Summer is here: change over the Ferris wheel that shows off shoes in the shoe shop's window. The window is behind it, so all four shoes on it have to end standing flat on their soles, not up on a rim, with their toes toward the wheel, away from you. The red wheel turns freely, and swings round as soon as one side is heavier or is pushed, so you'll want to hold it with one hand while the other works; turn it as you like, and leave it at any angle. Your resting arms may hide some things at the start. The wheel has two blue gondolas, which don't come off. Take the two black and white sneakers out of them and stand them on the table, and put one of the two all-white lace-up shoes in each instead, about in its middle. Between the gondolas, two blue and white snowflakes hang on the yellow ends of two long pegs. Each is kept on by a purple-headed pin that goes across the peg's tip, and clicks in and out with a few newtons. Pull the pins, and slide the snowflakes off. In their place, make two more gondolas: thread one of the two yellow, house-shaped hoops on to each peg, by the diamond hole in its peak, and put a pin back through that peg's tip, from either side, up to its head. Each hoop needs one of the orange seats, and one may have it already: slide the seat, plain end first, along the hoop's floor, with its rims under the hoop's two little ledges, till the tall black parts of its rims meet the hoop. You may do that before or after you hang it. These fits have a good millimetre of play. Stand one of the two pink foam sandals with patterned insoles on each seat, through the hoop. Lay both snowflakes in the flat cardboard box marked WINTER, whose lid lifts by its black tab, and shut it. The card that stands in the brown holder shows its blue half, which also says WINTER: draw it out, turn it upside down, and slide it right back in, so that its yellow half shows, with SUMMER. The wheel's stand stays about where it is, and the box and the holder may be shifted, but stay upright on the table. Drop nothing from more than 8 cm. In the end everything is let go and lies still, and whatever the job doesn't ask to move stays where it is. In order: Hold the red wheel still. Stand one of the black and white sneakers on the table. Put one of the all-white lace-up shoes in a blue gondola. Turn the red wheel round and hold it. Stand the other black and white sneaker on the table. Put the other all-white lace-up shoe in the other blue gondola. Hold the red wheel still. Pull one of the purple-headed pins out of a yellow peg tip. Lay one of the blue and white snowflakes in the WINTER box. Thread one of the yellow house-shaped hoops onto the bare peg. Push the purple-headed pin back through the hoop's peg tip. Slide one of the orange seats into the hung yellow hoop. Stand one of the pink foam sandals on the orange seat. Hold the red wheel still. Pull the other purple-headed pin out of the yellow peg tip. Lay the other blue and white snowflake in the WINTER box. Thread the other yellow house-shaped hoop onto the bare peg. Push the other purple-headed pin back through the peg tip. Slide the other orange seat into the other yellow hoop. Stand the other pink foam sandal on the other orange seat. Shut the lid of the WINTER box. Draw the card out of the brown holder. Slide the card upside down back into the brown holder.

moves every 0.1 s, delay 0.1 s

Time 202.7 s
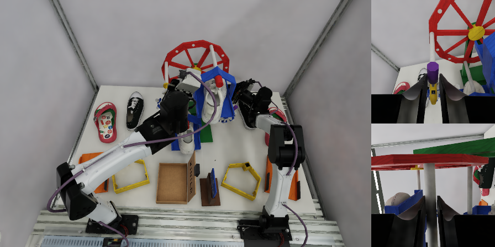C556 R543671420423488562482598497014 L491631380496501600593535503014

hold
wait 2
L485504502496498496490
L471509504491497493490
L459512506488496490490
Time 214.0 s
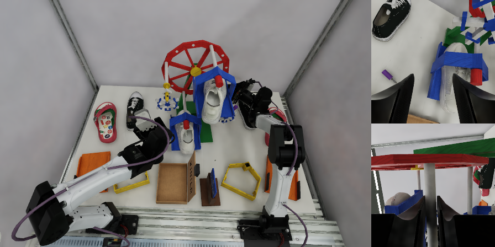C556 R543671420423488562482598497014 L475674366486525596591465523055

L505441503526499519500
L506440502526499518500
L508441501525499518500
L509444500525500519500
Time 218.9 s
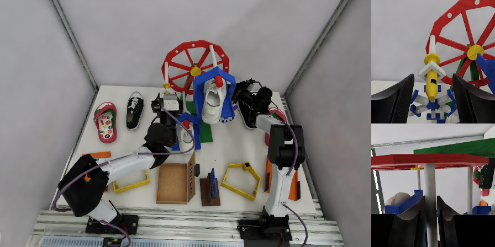C556 R543671420423488562482598497014 L485646385495467594600501506055

L499500500499500500460
L499499500499500500460
L503498498500501500469
L502497498501501499469
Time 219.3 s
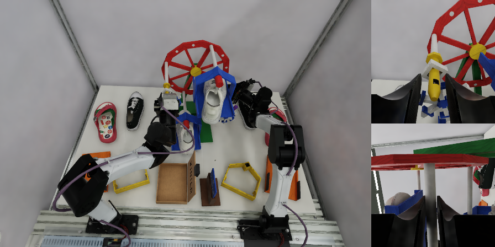C556 R543671420423488562482598497014 L484646386494468595600501507032

L501498498501500499469
L501498498
L500498498
L500498499
L500498498
L500498499
L500498499
L500498499
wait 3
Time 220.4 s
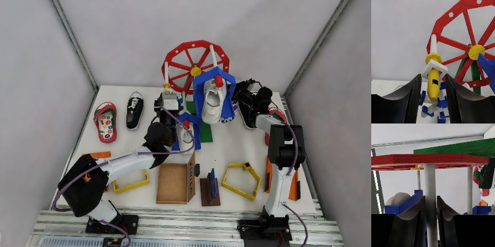C556 R543671420423488562482598497014 L485646385494468594600501506032

L501499488
L501499476
L502499466
L503499459
L503498456
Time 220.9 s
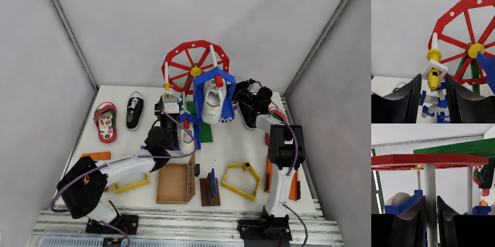C556 R543671420423488562482598497014 L485646379492468594600499508032

L503498457
L502501454499502500490
R504500503 L501504455498502499490
R506500504 L499518469492504499490
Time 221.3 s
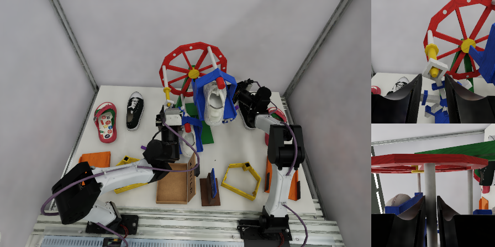C556 R542671419421488560482598496014 L488645366495468595600499505031

R506500504501503500490 L495537486486502501490
R506500503 L491548498482500503490
R506500503 L495559502479501504490
R505500503 L498566502476502504490
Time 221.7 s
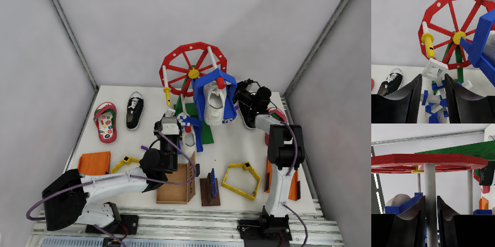C556 R542671419421488560482598496014 L489650362499477597600495500031

R504500503 L497565502477502505490
R503500502 L494568501476502504490
R503500502 L492570500475502504490
R503500502 L492565500477502504490
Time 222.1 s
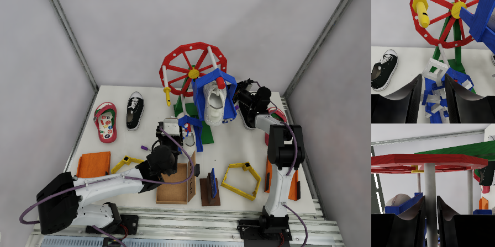C556 R542671419421488560482598496014 L490664362502496600600495497031

R503500502 L494566497476503504490
R503500502 L495565495474504503490
R503500502 L494554495478503502490
R503500502 L494552492476502502490
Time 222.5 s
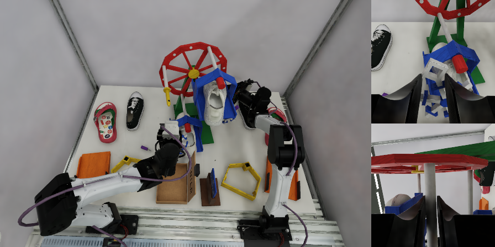C556 R542671419422488561482598496014 L490680361508516598600496493031

R503500502 L495549490474501501490
R503500502 L495549486471500502490
R502500502 L493551483469499503490
R502500502 L491550478468498505490
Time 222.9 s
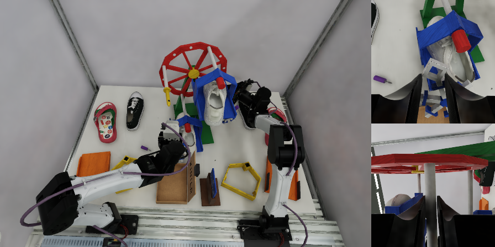C556 R542671419422488561482598496014 L492690359511537592599493491030

R502500502 L489547474467497506490
R502500502 L487543472467496506490
R502500502 L486541470467496507490
R502500502 L485541468466496507490
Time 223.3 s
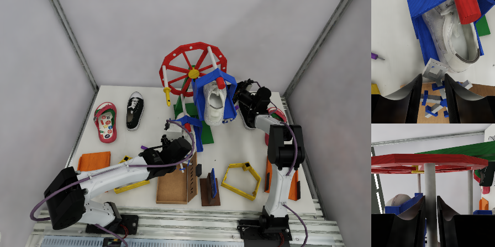C556 R542671419422488561482598496014 L493700353510561578599492493030

R502500502 L485540467466496507490
R502500502 L486538466466496507490
R502500502 L487536466466496507490
R502500502 L487535467468497507490
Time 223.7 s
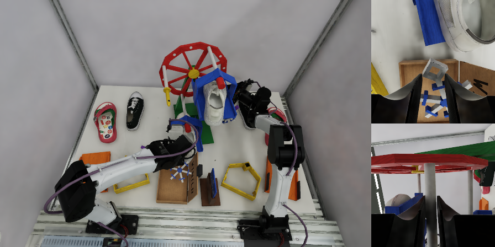C556 R542671419422488561482598496014 L493709346506581558600495496030

R502500502 L488532468471497506490
R502500502 L488526473477497505490
R502500502 L488522480484497504490
R502500501 L489518487489497503490
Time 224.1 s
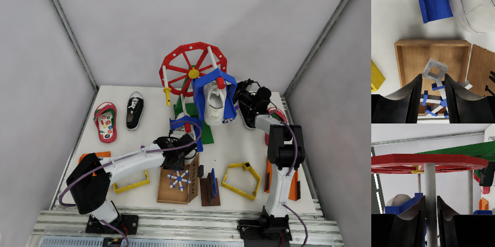C556 R542671419422488561482598496014 L493716339503592539600498497030

R502500501 L489518491492497503490
R501500501 L488519492494497504490
R501500501 L488521492494497504490
L488522493495497504490
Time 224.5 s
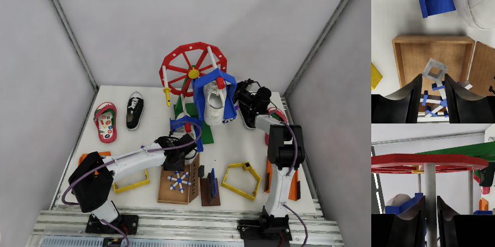C556 R542671419422488561482598497014 L493718338504593536600497497030

L488523493495497504490
L488522494496497504490
L488519495496497504490
L488515495496497503490
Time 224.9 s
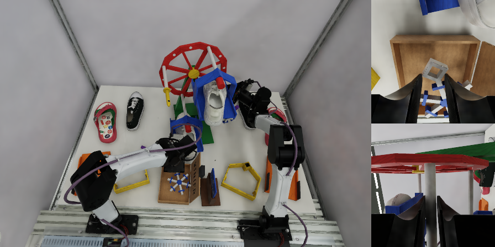C556 R542671419422488561482598497014 L493721338503594535600497497030

L488513496497497503490
L488513496497497503490
L488512496497497504490
L488512496497497504490
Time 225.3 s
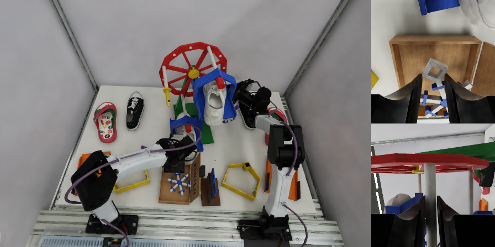C556 R542671419422488561482598497014 L493722337504594535600497497030

L488510496497498504490
L489507496498498503490
L492503497499499503490
L495500498
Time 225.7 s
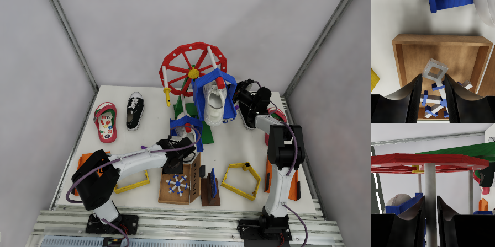C556 R542671419422488561482598497014 L491725337501595532600499500030

L497499499
L497499499
L497499499
L497499499
L498499500
L498499500
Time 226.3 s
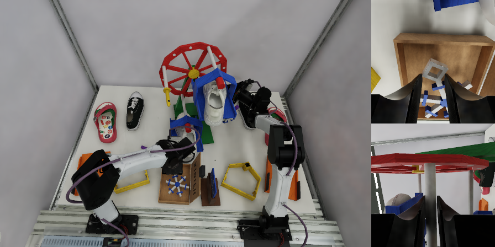C556 R542671419422488561482598497014 L490725336500595532600500500030

hold
L500498501
L500498501
L501498501
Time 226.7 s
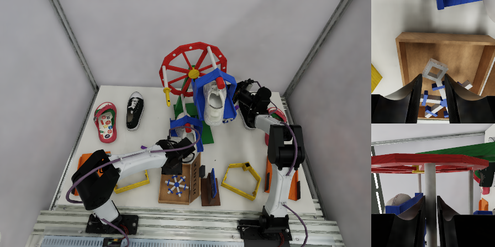C556 R542671419422488561482598497014 L489725336499595532600501500030

L501498502
L501498502
L501498502
L502498501
L502498501
L506500502
L508501502
L510502503
L512504503
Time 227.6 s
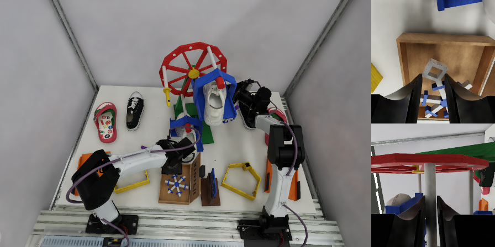C556 R542671419422488561482598497014 L490724337499595532600501500030

L513505503
L514505503
L513503503
L512502502500499497490
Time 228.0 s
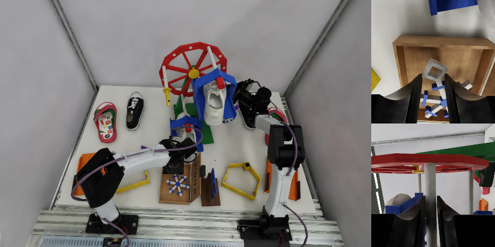C556 R542671419422488561482598497014 L491726337497595532600503500030

L511501502501499496490
L510501501501499496490
L510501501500499496490
L510501501500499496490
L510501502501499496490
L510500502501500497490
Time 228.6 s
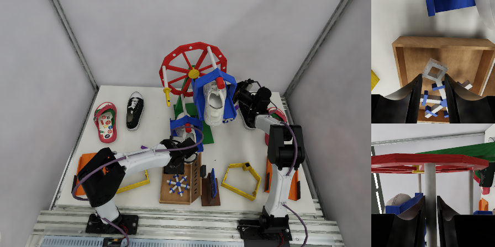C556 R542671419422488561482598497014 L492726337497595532600503500030

L509500501500500497490
L506500501
L504499501
L502499500
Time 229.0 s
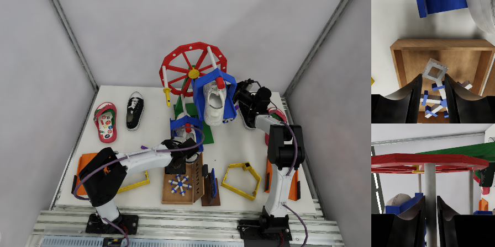C556 R542671419422488561482598497014 L493726337499595533600501501030

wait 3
L499502500
L499505500
L499506500
L499509500
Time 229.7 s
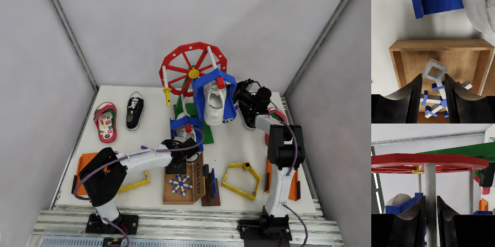C556 R542671419422488561482598497014 L494726338500595533600499500030

L497512499
L496512499
L495514498
L493516497
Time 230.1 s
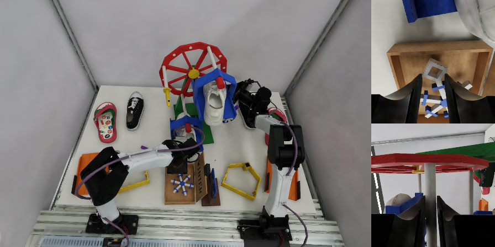C556 R542671419422488561482598497014 L496727338502594533600498500030

L491517496499500503490
L490519495499500503490
L490519495499500504490
L489518495499500504490
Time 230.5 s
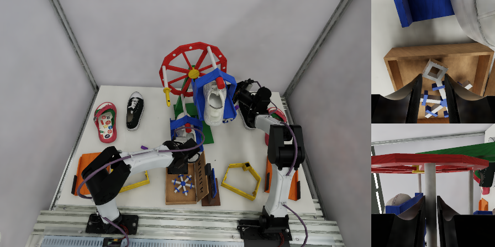C556 R542671419422488561482598497014 L497729339503594534600497500030

L489518495499500504490
L489518495499500504490
L488517494499500504490
L488515494498500504490
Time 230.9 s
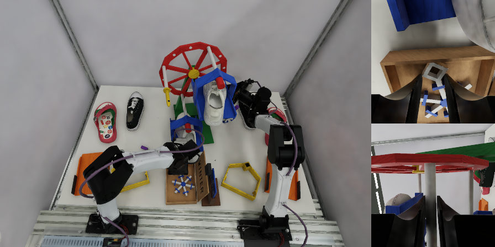C556 R542671419422488561482598497014 L497731339504594534600496500030

L487514493498500505490
L486514493498500505490
L486513493498500505490
L486513492498500505490
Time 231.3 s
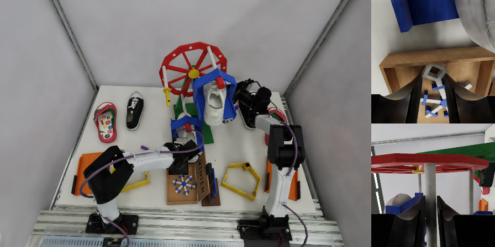C556 R542671419422488561482598497014 L497732339504594535600495500030

L500500500500500500490
hold
L499499500
hold
L499490500
L499479500
L499480500
L499482500
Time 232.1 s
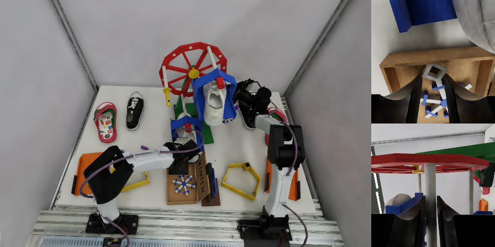C556 R542671419422488561482598497014 L498730340504594534600495500030

L498486499
L497488499
L497488499
L497489499
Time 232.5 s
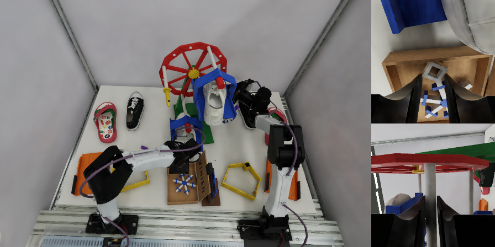C556 R542671419422488561482598497014 L498729340504594534600495500030

L497491499
L497496499
L498500499
L498502499
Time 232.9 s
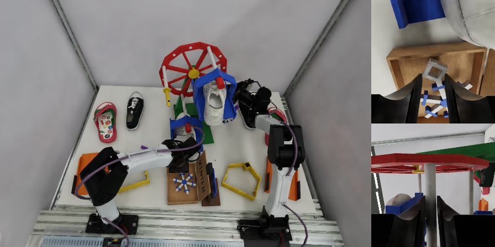C556 R542671419422488561482598497014 L498726339505594535600494500030

L499502500
L500502501
L500502501
L500502501
L500502501
L500502501
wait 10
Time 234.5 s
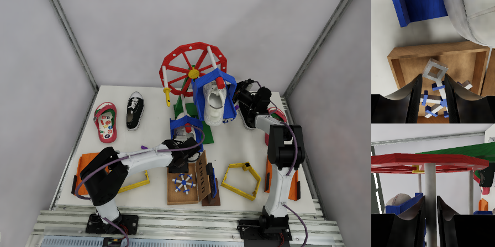C556 R542671419422488561482598497014 L497727339504594534600495500030

L503500499500500501490
L505499497500500502490
L508498496499500503490
L507498493499500504490
L507498492498499504490
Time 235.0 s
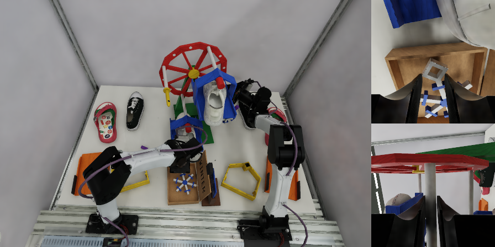C556 R542671419422488561482598497014 L499727339503594535600497499030

L506499491498499503490
L503499493498498502490
L501500494498498501490
L500500495
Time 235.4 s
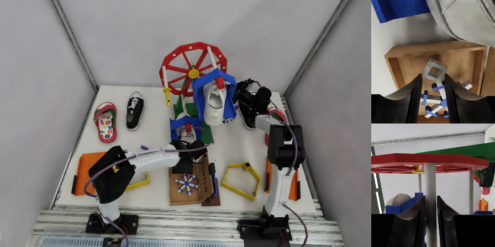C556 R542671419422488561482598497014 L501726338500594534600501499030

L500500496
L500499496
L500499496
L501499496
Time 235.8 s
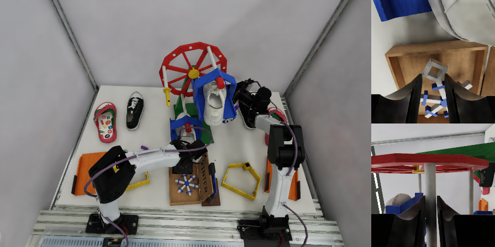C556 R542671419422488561482598497014 L501726338499594534600501500030

L501500497
L501500498
hold
hold
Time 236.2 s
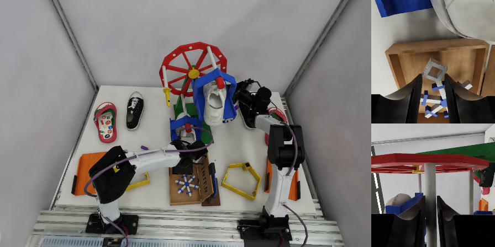C556 R542671419422488561482598497014 L501726337498594534600501501030

L501503499
L501506499
L501507499
L501510499
L501512500
L501512500
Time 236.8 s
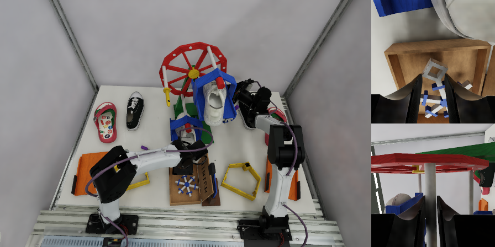C556 R542671419422488561482598497014 L501727337498594533600502501030

L500513500
L500515500
L500515499
L500516499
